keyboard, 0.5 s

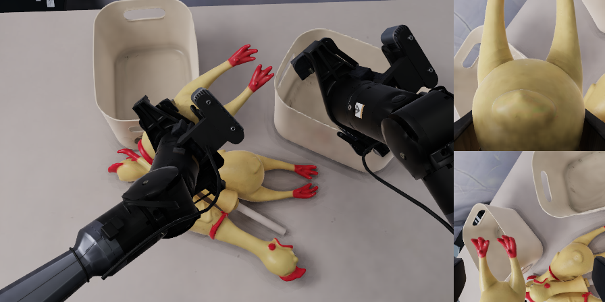R 127 634 368, -27 75 61, 60 63 -50, 100. L -58 732 366, 3 67 75, 64 56 -53, 71. Camera 971, 0 91 41, 100 0 0

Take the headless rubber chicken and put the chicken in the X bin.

R> a18 f6 w10 k3 e2 j2 L> d15 w1 i2 e4 j3 x40
